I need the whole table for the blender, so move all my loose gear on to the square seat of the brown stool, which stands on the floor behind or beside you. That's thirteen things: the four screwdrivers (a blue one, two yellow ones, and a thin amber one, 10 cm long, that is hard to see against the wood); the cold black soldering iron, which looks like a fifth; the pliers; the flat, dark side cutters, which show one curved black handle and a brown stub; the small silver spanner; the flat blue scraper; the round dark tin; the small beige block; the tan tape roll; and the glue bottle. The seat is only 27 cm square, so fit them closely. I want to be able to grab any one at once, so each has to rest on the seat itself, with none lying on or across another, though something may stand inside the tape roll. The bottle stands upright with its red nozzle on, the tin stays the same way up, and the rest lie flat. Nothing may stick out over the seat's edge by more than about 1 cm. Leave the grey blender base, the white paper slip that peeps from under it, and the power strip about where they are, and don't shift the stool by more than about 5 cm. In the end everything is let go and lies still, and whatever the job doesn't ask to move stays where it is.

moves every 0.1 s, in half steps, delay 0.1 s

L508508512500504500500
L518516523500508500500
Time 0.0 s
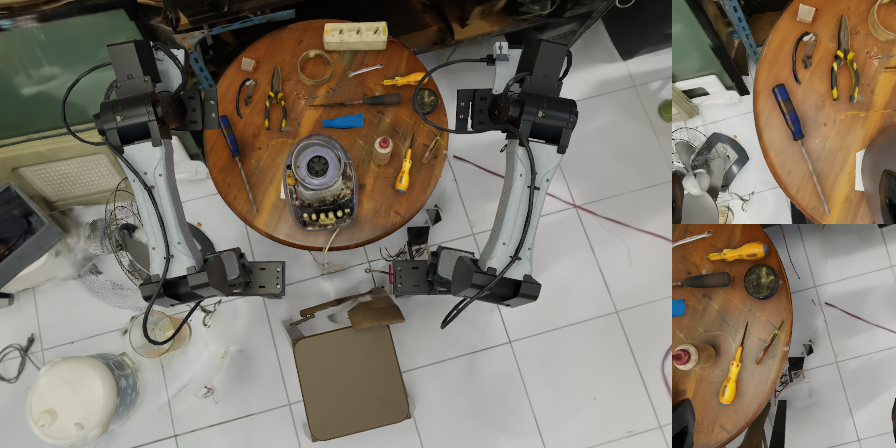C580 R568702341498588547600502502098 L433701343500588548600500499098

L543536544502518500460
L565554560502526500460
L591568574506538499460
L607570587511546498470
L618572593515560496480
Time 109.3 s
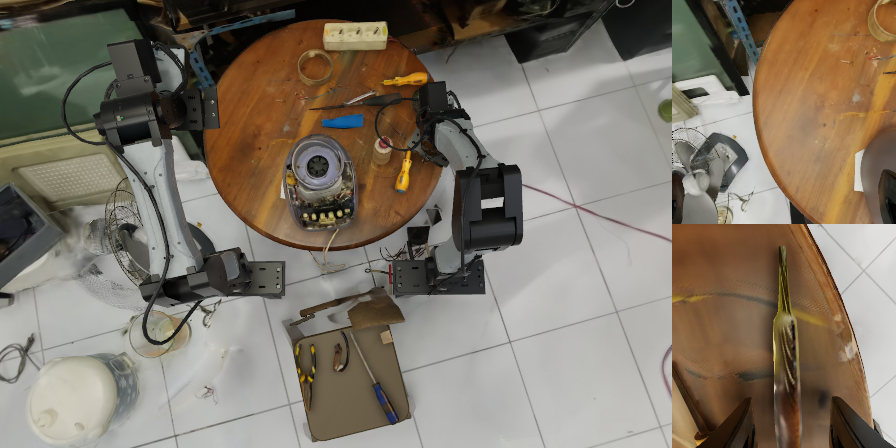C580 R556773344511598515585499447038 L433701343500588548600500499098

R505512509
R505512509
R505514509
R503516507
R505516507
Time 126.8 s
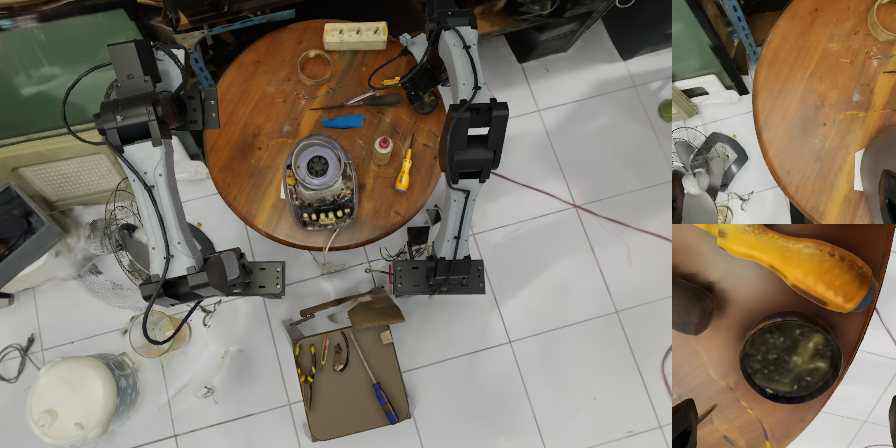C580 R554761378499600498585502553095 L433701343500588548600500499098

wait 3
R500510498
R503520496
R505534495
R506548491
R505552493
R506546499
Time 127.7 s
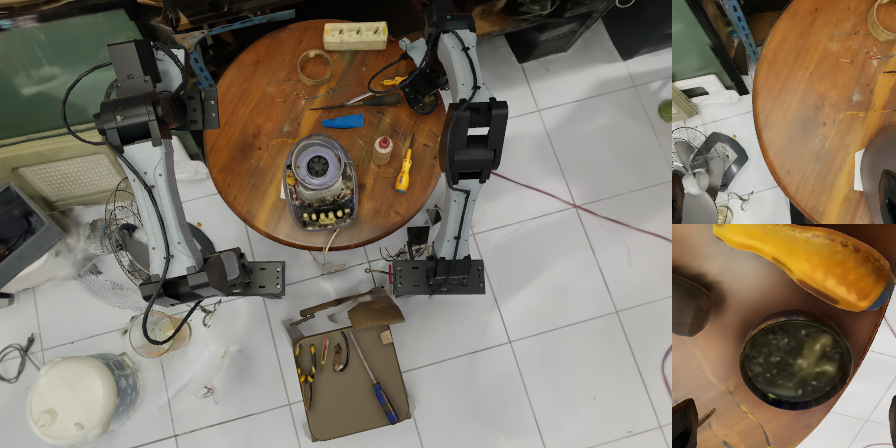C580 R554765377499600496585503553095 L433701343500588548600500499098

R505538505
R507534505
R506528503
R506526503
R506528503
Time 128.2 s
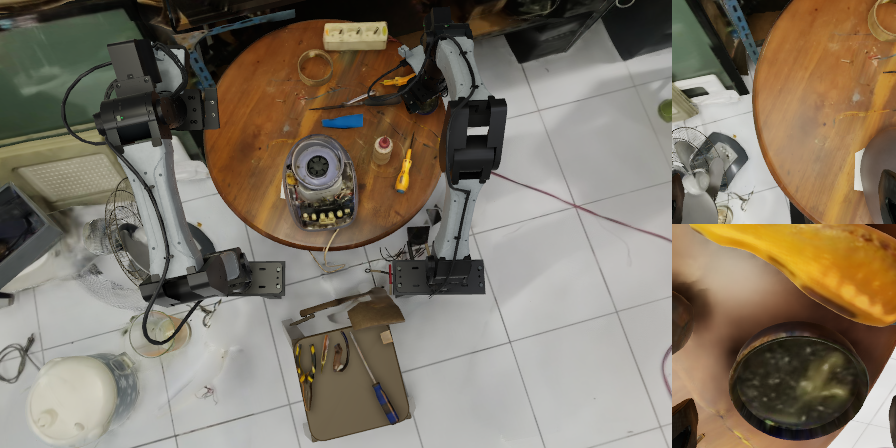C580 R554770376499600497585502552095 L433701343500588548600500499098

R506530501
R506532499
R505532497
R505530495
R505526495
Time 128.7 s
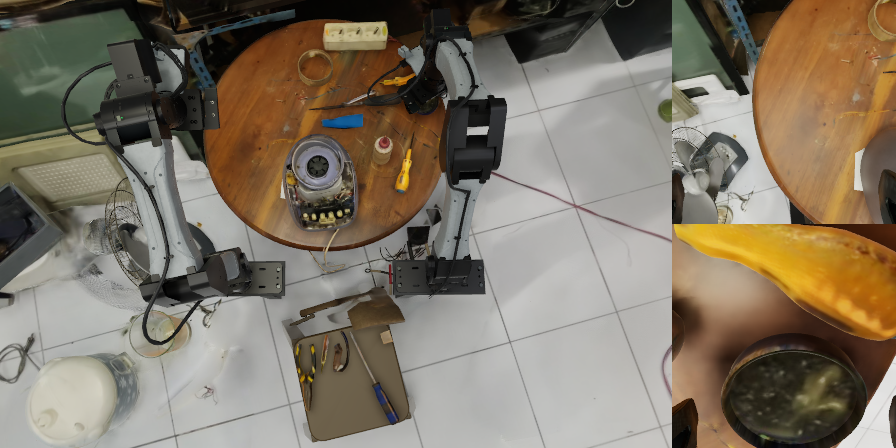C580 R554772377499600499585501552096 L433701343500588548600500499098

R505524495
R505524495
R505524495
R505520495
R503516496
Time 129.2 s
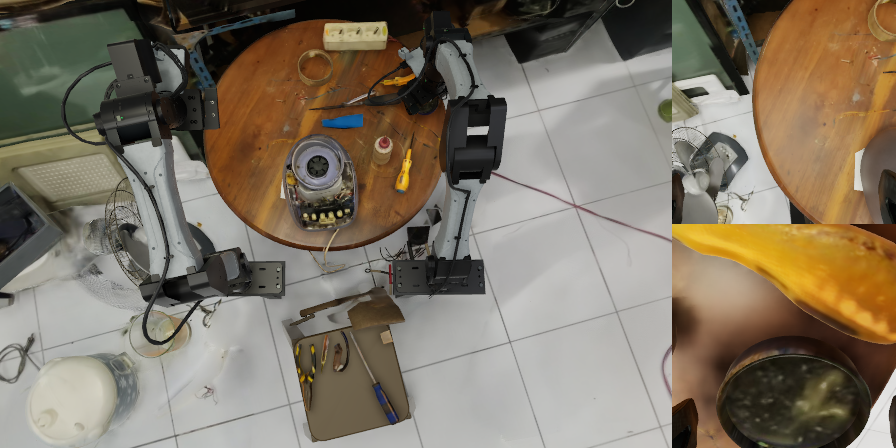C580 R554773377499600499585501552096 L433701343500588548600500499098

R500512498
R501512496
R499510496
R499510496
R501508496
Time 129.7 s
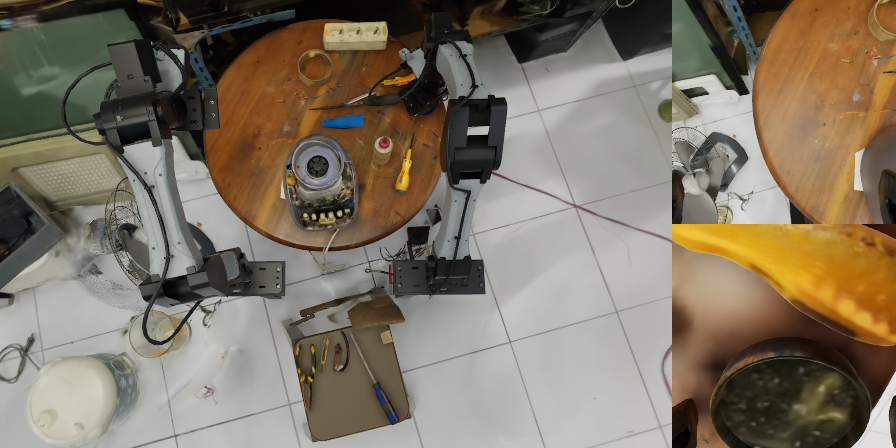C580 R555774377499600499585501552096 L433701343500588548600500499098

R500506498
hold
hold
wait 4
R500502498498500500460
R500502498498500500460
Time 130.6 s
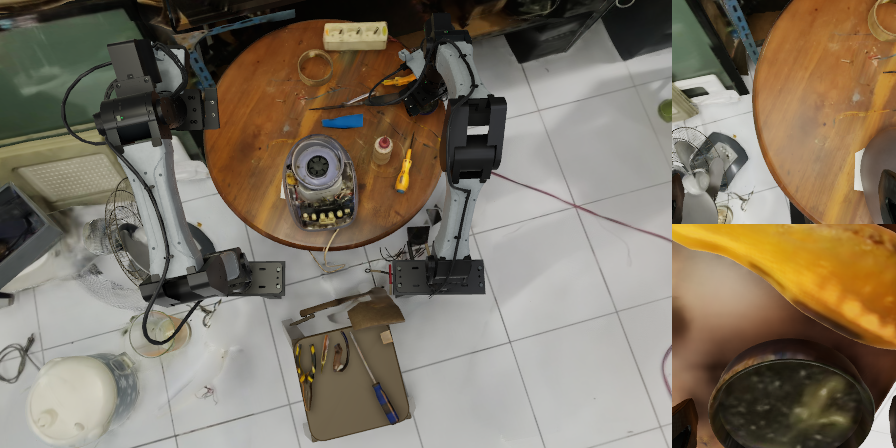C580 R555774377499600499585501553086 L433701343500588548600500499098

R496502497498500502475
R496502497498500502486
R496502497498500502486
R496502497498500502486
R496496497
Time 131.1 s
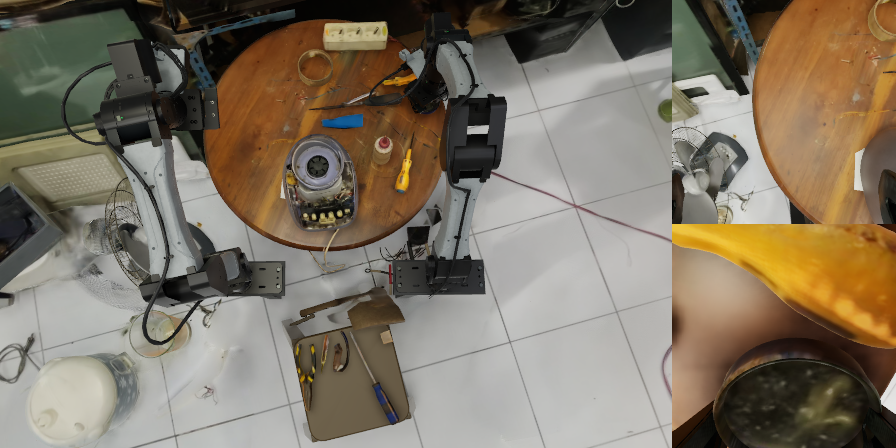C580 R555774377500600499585501553067 L433701343500588548600500499098

R496492499500500500490
R498476500502500500490
R498462500
R498440488506500501490
R495420481510500502490
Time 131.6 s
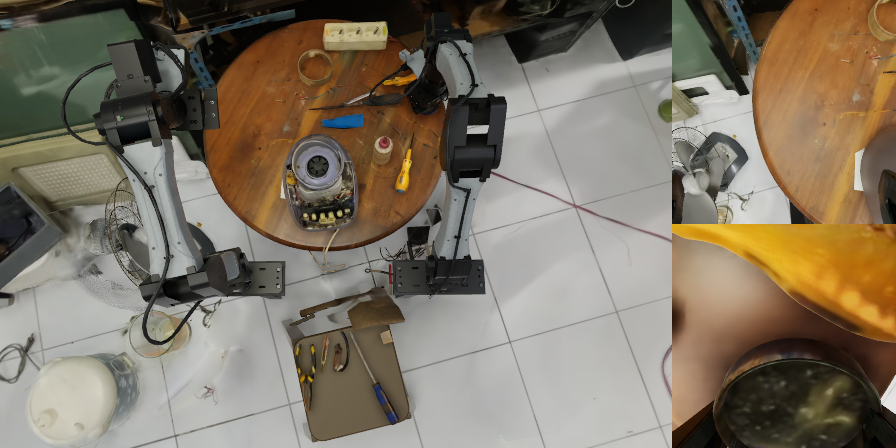C580 R555774376500600497585502553067 L433701343500588548600500499098

R494394450512500502490
R493368422516500501490
R486352390516496501490
R481354373516494501490
R464370362512486502490
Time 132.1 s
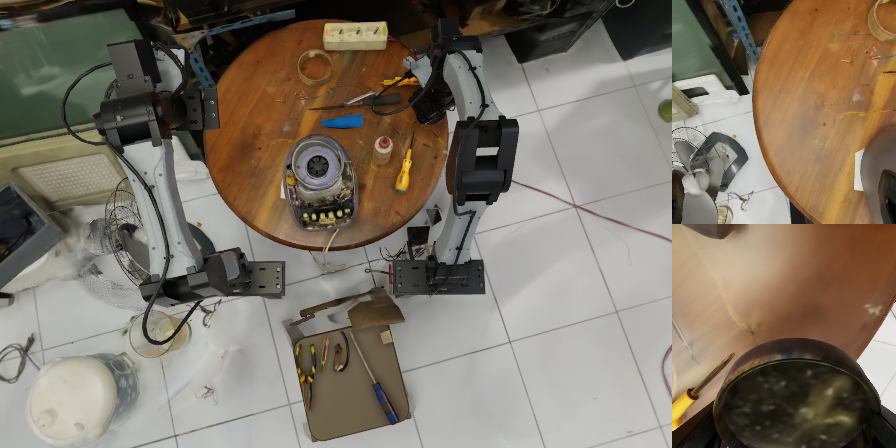C580 R555759362500600498585501553067 L433701343500588548600500499098

R451386356506480501490
R435400355504470501490
R427410354502464500490
R419422353500452500490
R415430352500444502490
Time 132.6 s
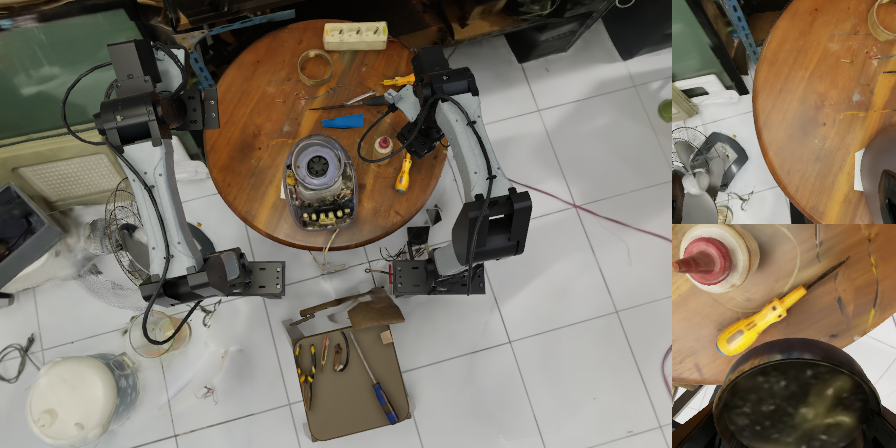C580 R543740336499600501573500568067 L433701343500588548600500499098

R416448350500436500490
R416462346500430500490
R426484348500426502490
R433500355500426502490
R444528363500430502490
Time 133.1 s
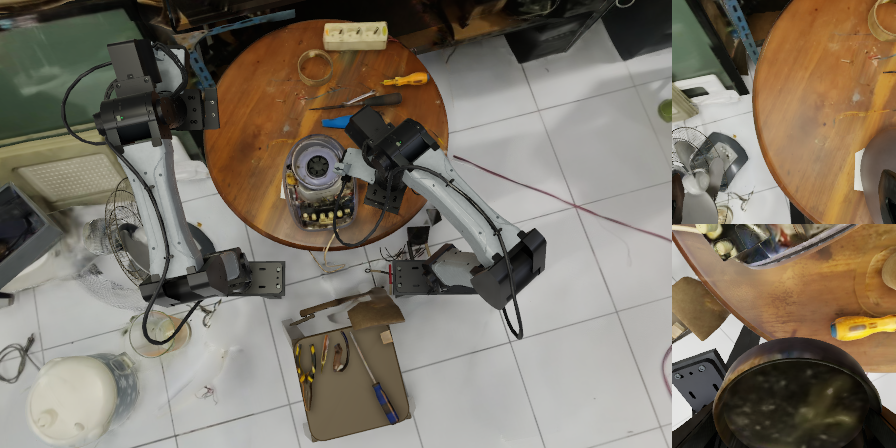C580 R523733307501600499528501596067 L433701343500588548600500499098

R445546367501434504490
R450568374503438507490
R445578381504442513490
R442588385503450519490
R438594388502454523490
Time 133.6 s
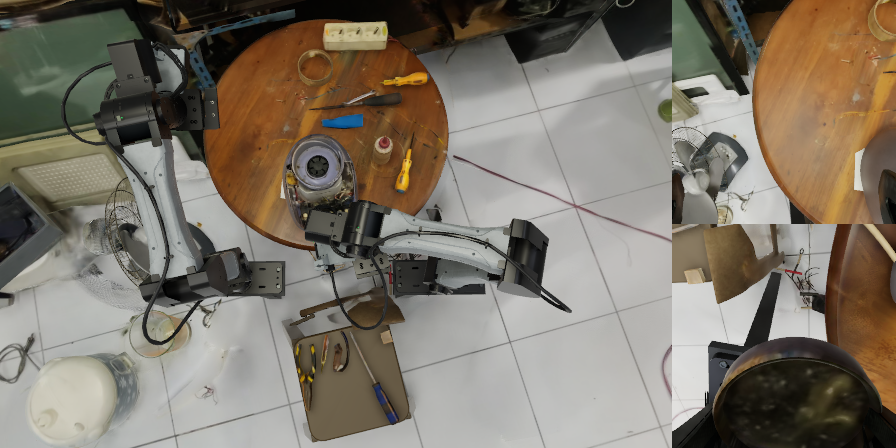C580 R515747278510599498475505597067 L433701343500588548600500499098

R434602386500460522490
R430604383498462524490
R427602376496466526490
R426598370492470525490
R425594364490472525490
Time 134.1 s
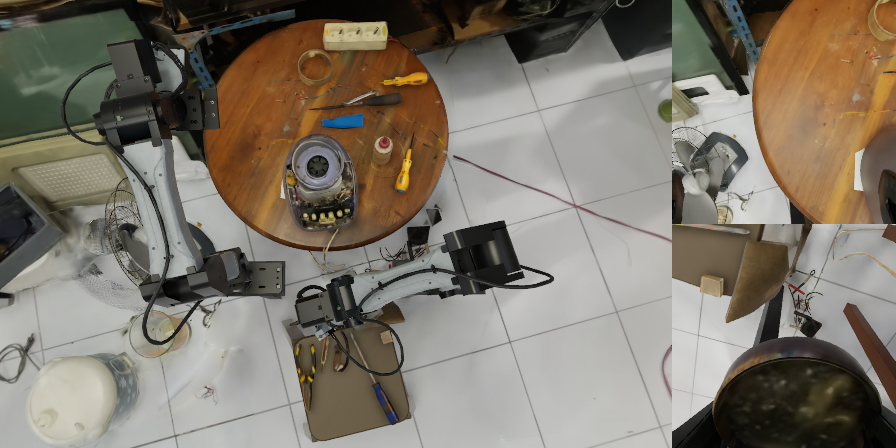C580 R510771255512599503442504581067 L433701343500588548600500499098

R428590358488474524490
R426582348488476524490
R418572336484478526490
R415564328482480525490
R423560327482482521490
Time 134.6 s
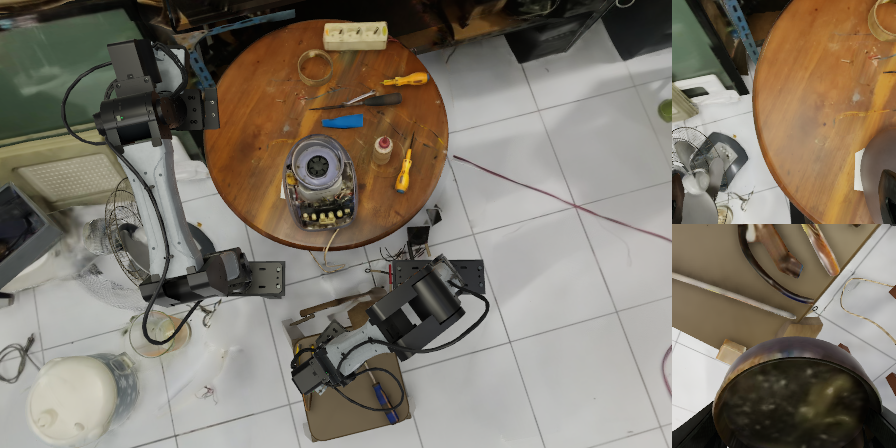C580 R503793230510599506425503566067 L433701343500588548600500499098

R434556327485482518490
R442552328487484514490
R449548333488486510490
R457544343490486509490
R469534371493490505490
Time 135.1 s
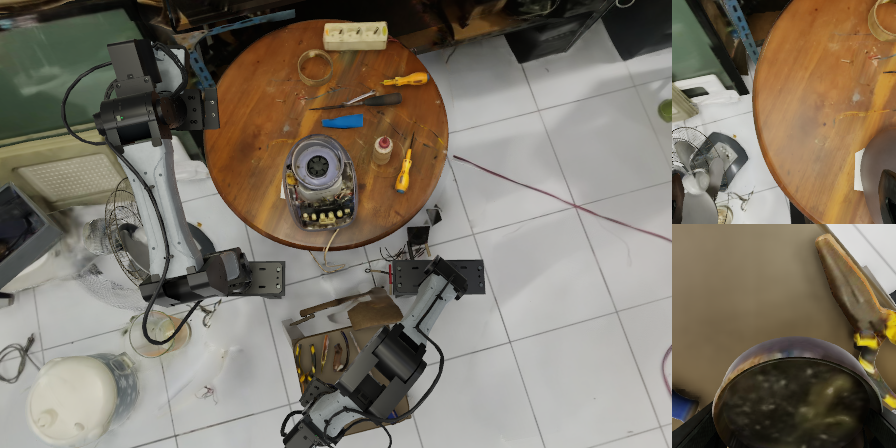C580 R492810198503600503415501553067 L433701343500588548600500499098

R479528393495492503490
R490516429
R492508452
R496494473
R497484479
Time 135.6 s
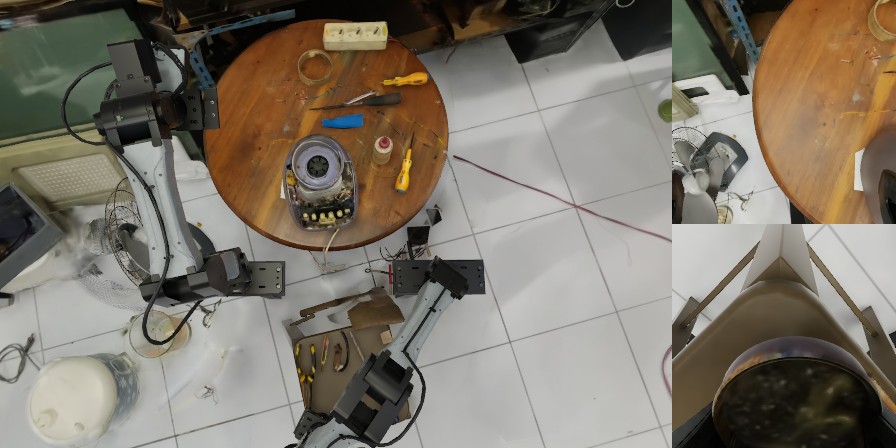C580 R488820182502600502412501547067 L433701343500588548600500499098

R497478481
R495478479495502503490
R493478479495500503490
R494478477493500505490
R495480481495500503490
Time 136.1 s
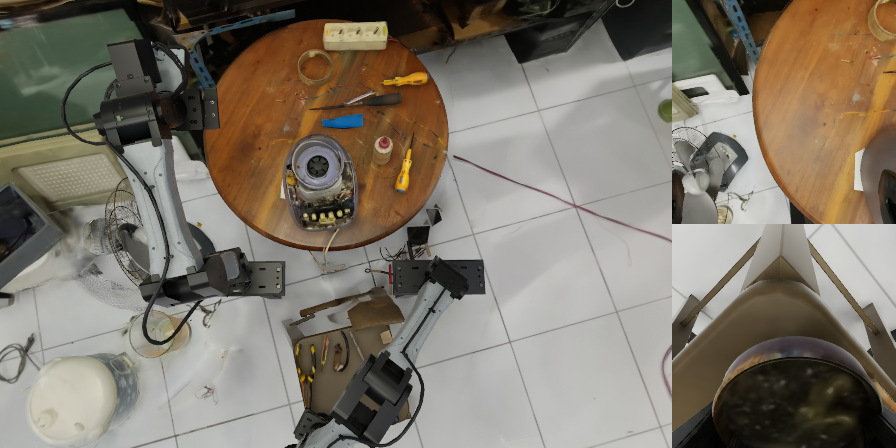C580 R488820182503600503412501548067 L433701343500588548600500499098

R498484486
R496484489
R493486491
R493486493
R493486493
R493488495
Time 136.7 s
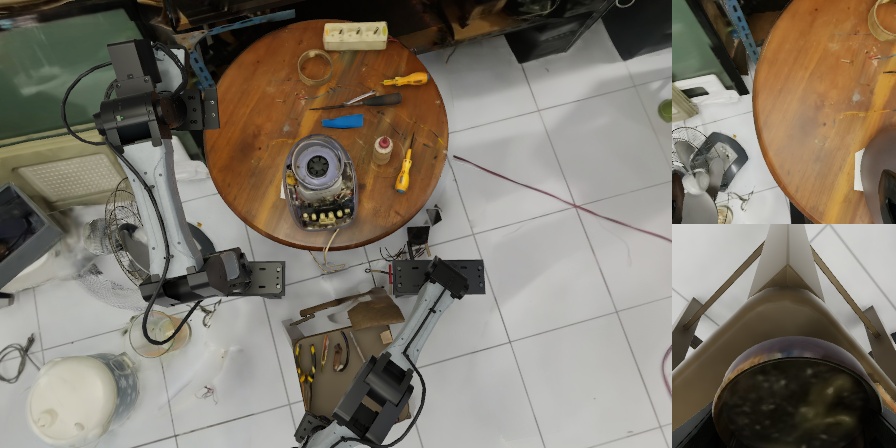C580 R489819180502600502412501548067 L433701343500588548600500499098

R495490495
R495490495
R497490495
R496490497
R496494497
hold
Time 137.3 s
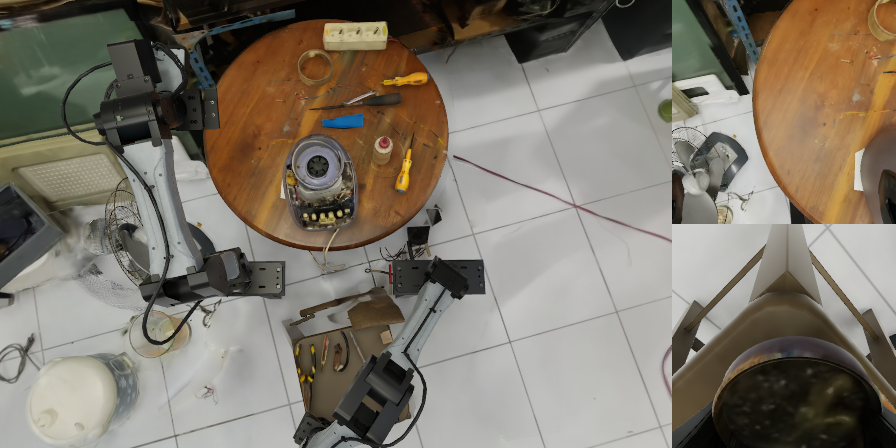C580 R488818179502600501412501548067 L433701343500588548600500499098

R501504504
R501504504
R501504504
R502504502
R502504502
R502504502
R506522501
R510536500
R512544500
R512552502
R515560505
R517562509
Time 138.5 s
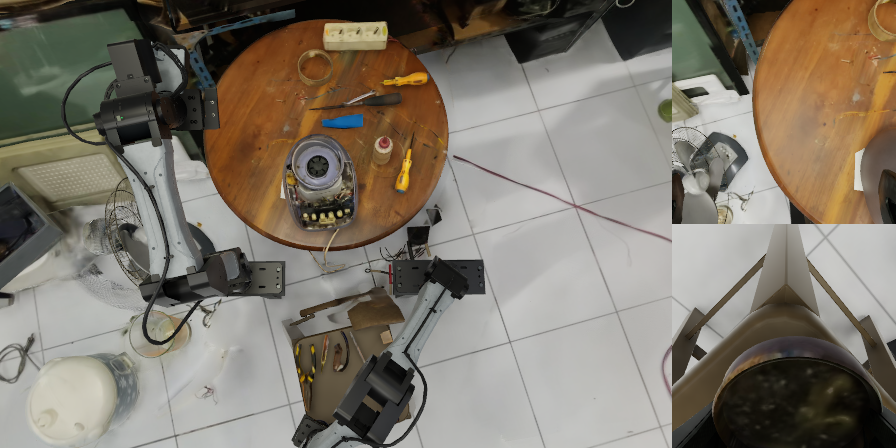C580 R487818178500600499412501548067 L433701343500588548600500499098

R518562511
R515558509
R513552506
R513550506
R512550504
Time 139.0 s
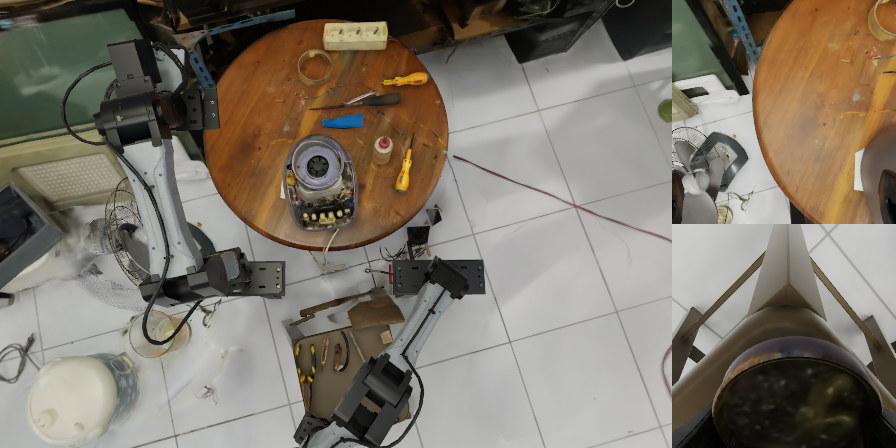C580 R488822179501600500412501548067 L433701343500588548600500499098

R512548504
R512546504
R512542504
R512538504
R512536504
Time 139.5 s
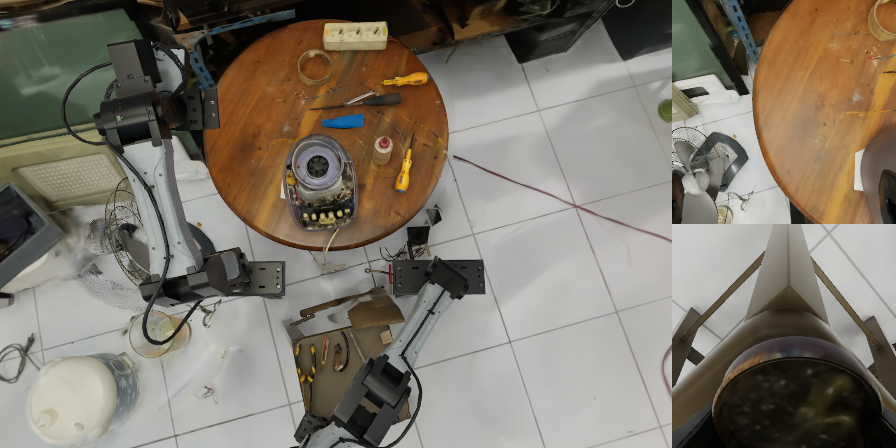C580 R488824179501600500412501548067 L433701343500588548600500499098

R512536504
R512536504
R511532506
R507520505
R502506500
hold
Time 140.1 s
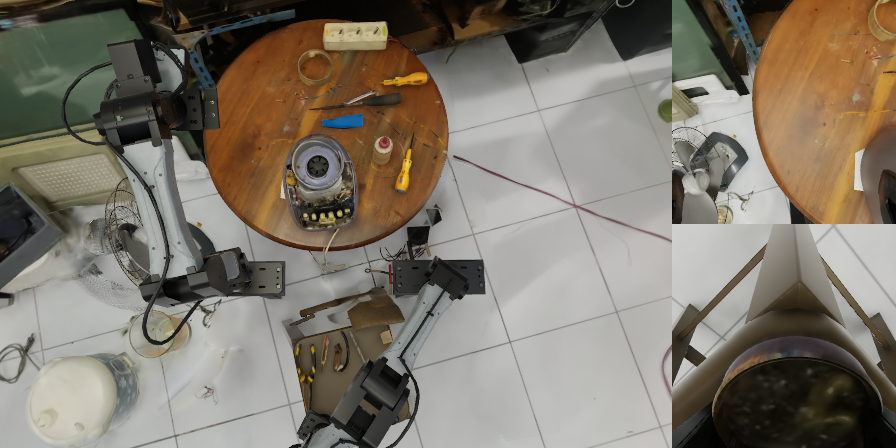C580 R490829179502600501412501548067 L433701343500588548600500499098

hold
hold
hold
hold
hold
R502500502500498500514
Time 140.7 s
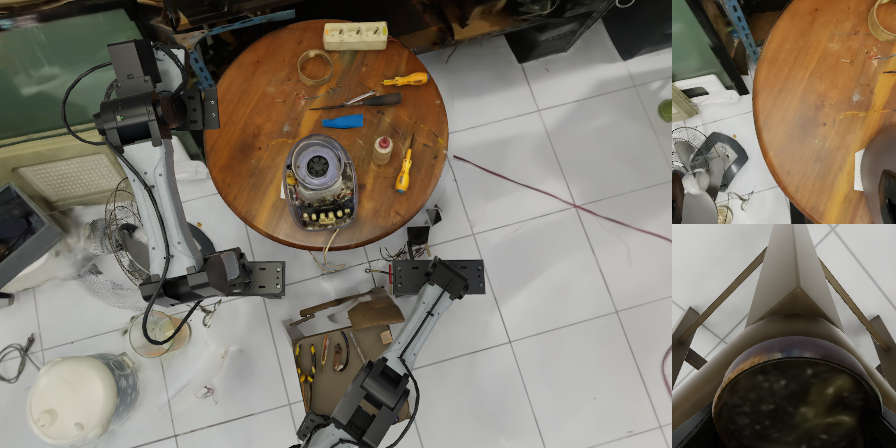C580 R489829179501600500412501548067 L433701343500588548600500499098

R502500502500498500512
R502500502500498500509
R503500505
R503500505
R503500505
R502492502
R498484500500500500500
R498472498
R497460495498500502500
R494440497498502502500
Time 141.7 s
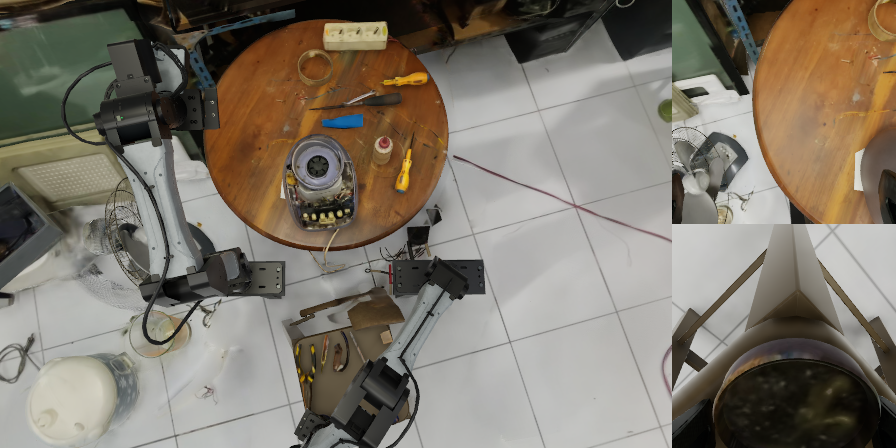C580 R489829179501600500412501548078 L433701343500588548600500499098

R491420494495504503500
R488394510493522505486
R489376529491540507486
R497364566489570506468
R496362586489590506475
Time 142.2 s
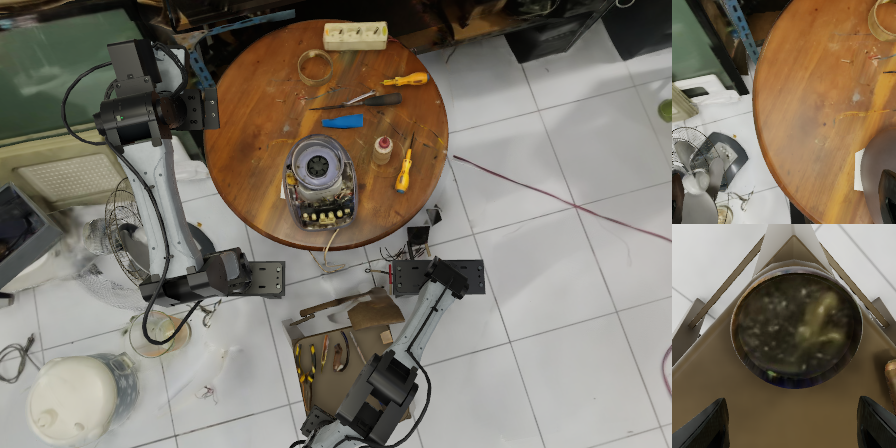C580 R493818184502600501417501555059 L433701343500588548600500499098

R497364605489608506487
R496370607487614506500
R504376610487618506500
R509382613489618506500
R513384618489618504500
